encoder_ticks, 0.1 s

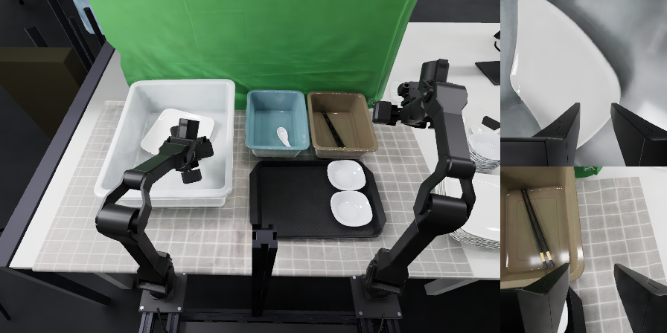R joints -13 101 104 -61 -2 -4, 425 -394 233, 52 -9 -85, -15 -99 1, 38. L joints -11 95 59 -17 -17 68, 415 271 81, 61 17 -77, -74 -22 -64, 26. Camera -176 49 863, 57 0 -82, 0 -100 0
1898,3192,3226,1349,2028,2001,38,1923,3125,2714,1850,1856,2826,26

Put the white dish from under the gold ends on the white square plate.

1898,3192,3226,1349,2028,2001,38,1919,3088,2820,1716,1874,2854,26
